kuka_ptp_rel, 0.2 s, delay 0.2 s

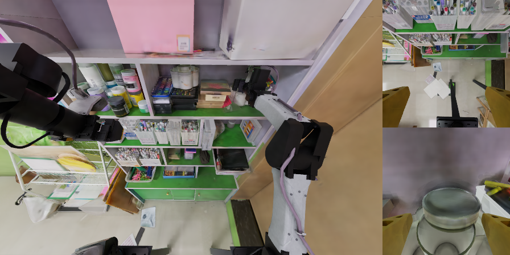R joints -4 133 128 -2 7 0, 683 -310 381, 98 -19 -12, -19 -98 1, 88. L joints 13 77 98 -85 6 11, 272 286 364, 46 1 -89, 1 -100 0, 94. Camera 42 7 610, 74 0 -67, 0 -100 1

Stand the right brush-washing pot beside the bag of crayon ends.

R: PTP_REL {A1 0.03, A2 0.21, A3 0.99, A4 -1.37, A5 0.03, A6 0.50}
R: GRIP(52.4)
